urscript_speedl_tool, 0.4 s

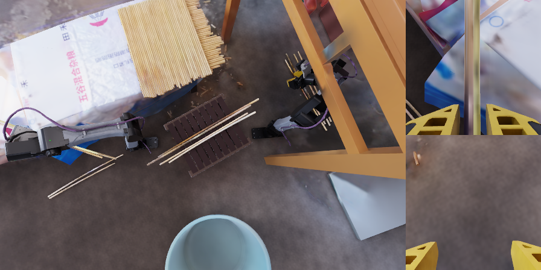R 503 855 438, -48 74 47, 71 1 71, 55. L -643 663 73, -73 64 24, 33 2 95, 16. Camera 1028, 0 99 13, 100 0 0

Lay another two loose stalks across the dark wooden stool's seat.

speedl(in_tool([-0.207, 0.166, -0.036, -0.34, 0.08, 0.32]), a=5) # right
rq_move(105) # right
speedl(in_tool([0.035, 0.277, -0.040, -0.89, 0.00, 0.69]), a=5) # left
rq_move(255) # left
